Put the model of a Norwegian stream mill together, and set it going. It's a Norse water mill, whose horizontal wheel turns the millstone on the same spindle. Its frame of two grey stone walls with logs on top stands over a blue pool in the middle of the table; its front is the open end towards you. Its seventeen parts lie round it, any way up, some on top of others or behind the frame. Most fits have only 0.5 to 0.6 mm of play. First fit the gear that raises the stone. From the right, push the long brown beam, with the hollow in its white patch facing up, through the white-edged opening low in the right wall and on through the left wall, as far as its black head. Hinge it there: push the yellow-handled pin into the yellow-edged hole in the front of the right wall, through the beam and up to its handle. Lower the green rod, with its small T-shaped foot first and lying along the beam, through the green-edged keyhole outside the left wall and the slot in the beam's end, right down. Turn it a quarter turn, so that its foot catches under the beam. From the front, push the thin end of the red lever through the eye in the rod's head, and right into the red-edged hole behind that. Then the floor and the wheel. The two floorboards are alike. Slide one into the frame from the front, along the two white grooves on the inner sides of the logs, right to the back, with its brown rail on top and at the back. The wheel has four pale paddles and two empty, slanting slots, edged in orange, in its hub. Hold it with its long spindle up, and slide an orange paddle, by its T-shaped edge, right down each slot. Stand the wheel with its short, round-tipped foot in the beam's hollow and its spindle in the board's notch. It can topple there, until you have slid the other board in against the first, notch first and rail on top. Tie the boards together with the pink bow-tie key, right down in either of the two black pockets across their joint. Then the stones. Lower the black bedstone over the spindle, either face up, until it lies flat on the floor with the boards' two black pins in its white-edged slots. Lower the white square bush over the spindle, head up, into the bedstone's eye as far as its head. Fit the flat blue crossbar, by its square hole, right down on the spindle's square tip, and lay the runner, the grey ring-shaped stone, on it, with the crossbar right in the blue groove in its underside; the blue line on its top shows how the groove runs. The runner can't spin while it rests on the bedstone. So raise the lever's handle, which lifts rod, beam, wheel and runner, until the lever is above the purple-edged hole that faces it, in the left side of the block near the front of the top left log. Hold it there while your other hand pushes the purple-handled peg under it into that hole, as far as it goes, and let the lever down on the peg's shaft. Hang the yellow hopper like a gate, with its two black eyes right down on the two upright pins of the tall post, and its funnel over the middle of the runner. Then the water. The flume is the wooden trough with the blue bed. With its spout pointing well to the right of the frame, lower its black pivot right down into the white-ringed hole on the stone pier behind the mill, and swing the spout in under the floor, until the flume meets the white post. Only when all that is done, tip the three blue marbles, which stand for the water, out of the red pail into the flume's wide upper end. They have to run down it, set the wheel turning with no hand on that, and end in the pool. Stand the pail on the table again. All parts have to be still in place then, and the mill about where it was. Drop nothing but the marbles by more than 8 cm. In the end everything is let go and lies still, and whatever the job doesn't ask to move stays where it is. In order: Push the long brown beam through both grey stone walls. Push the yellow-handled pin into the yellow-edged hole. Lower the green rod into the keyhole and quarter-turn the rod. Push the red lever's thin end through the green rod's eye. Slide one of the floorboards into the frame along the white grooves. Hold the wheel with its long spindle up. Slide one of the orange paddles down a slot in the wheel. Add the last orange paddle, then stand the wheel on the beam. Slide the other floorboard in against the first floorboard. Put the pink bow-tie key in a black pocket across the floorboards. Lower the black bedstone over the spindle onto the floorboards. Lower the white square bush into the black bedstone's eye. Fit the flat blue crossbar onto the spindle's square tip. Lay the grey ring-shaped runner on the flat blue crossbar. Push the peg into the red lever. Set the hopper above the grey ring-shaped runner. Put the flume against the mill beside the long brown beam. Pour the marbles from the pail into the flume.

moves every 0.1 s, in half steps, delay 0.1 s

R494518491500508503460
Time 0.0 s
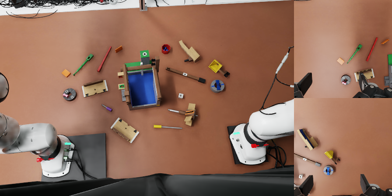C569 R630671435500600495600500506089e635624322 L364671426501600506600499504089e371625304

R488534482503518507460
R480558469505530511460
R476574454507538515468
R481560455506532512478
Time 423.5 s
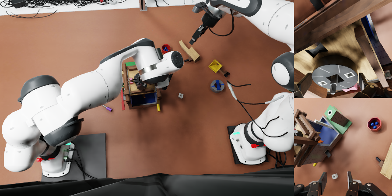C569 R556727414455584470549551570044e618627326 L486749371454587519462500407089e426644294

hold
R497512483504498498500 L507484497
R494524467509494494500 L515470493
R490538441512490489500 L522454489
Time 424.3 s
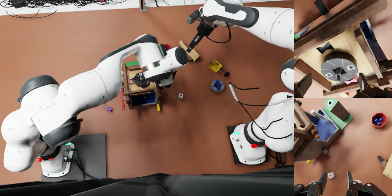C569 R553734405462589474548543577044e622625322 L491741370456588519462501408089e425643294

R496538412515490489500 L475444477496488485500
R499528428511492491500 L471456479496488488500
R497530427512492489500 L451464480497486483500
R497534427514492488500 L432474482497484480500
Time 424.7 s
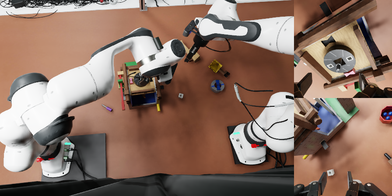C569 R551740395468592478546535582044e628623318 L490733370462591516465502406089e419639294

R496544419515490486500 L421478483497482476500
R496534433512492489500 L433486484498486479500
R496540433512492489500 L427488485497486476500
R497544434514490488500 L424492490498486474500
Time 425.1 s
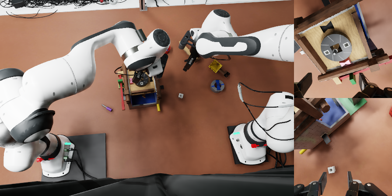C569 R549745384475595483543527586044e631623315 L482728370470595511472502404089e407631294

R497550427515490486500 L416494494500484473500
R498540440511492488500 L430498495501488478500
R499546443511492488500 L427498495499488477500
R499552446512490486500 L427498500499486477500
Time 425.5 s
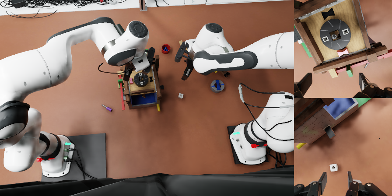C569 R548752375482597487540519590044e631622314 L472726371481598507479503402089e393626295

R498562440514488483500 L419500507498484474500
R498554454512492486500 L433502504499486480500
R498566462513492485500 L428502505497486476500
R501578471513490482500 L424502507496484475500
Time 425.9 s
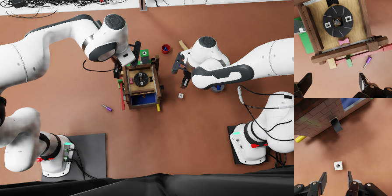C569 R547759366488599492535512593044e628623313 L462725373492600503486502401089e379624296

R501584474513490482500 L423502512496484475500e397500486
R502586484513490482500 L414502518494482471500e397504483
R502582494512492484500 L414502518492484470500
R503574502510492485500 L422504513490484469500
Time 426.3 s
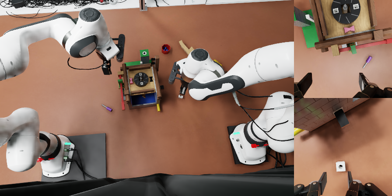C569 R546769361494600496531505595044e620624313 L449724377504600500496500400089e366624295

R503552507508496489500 L424504515489484468500
R501532508506498492500 L427506517486484468500
R498516510505500493500 L431508518488486469500
R496506509 L432508523486484471500
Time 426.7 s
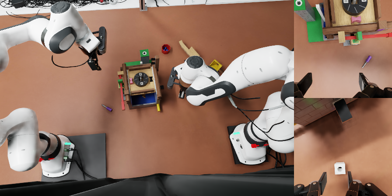C569 R547777360499600499529502596044e613626314 L436724382519598495504494400089e354625293

R496504509 L433510529486484471500
R497506508 L438510529486484471500
R500506507 L441510532487486474500
R501506506 L448510532487486476500e484508513
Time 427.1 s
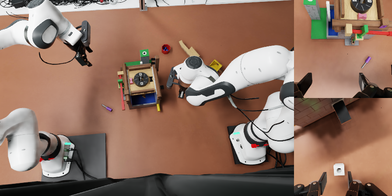C569 R546777361499600500529500596044e612626314 L425724387534594490511485402089e346627293

R502504504 L456508530488488479500e494504515
R503502502 L465506529489492485500
L477502523493494493500
L482502515491496496500
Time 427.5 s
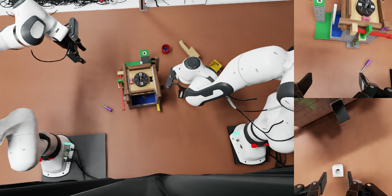C569 R546778362500600501529499596044e610627314 L417726391546588488515479403089e343628293

R501496498 L486502510490498498500
R502496497 L484502506490498498500
R502498497 L481504506491498499500
R502498497 L481502506491498499500
